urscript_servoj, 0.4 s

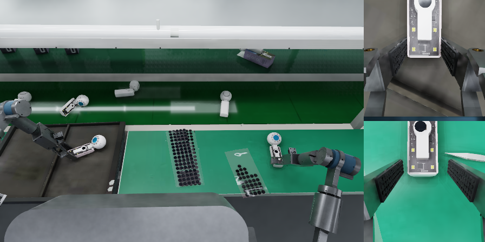R joints 115 -75 -69 -88 13 89 -14, 535 -509 28, 47 -6 -88, -12 -99 0, 65. L joints -131 -64 119 -60 -54 81 55, 598 442 24, 12 -31 -94, -89 -46 4, 45. Camera -8 -28 940, 66 -3 -75, -3 -100 2
servoj([1.9990, -1.3003, -1.2109, -1.5364, 0.2195, 1.5532, -0.2495]) # right
rq_move(78) # right
servoj([-2.2848, -1.1149, 2.0757, -1.0396, -0.9496, 1.4153, 0.9514]) # left
rq_move(133) # left

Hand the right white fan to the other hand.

servoj([2.0050, -1.3034, -1.2121, -1.4841, 0.2258, 1.5134, -0.2652]) # right
rq_move(82) # right
servoj([-2.2838, -1.1148, 2.0769, -1.0367, -0.9485, 1.4152, 0.9517]) # left
rq_move(158) # left
